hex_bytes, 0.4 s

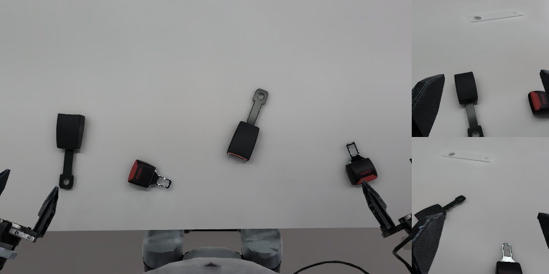R 287 532 7, -39 30 87, 92 7 38, 82. L -290 540 -7, 31 28 91, 95 -3 -32, 82. Camera 721, -1 99 13, 100 1 0

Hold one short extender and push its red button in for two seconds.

5C985AA1087C3008AA000800800800800800800000
